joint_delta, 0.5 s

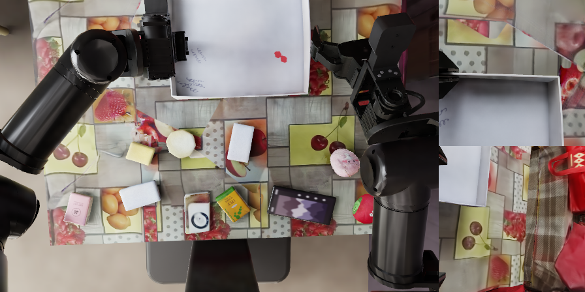R joints 16 -11 3 -124 -11 54 1, 455 -219 191, 79 13 -60, 15 -99 0, 107. L joints -28 26 -51 -81 106 44 70, 423 117 84, 18 2 -98, 7 -100 0, 3. Camera 296 18 875, -11 -1 -99, 1 -100 1

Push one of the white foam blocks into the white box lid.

R517490540470440543433488 L598626531351512484489497
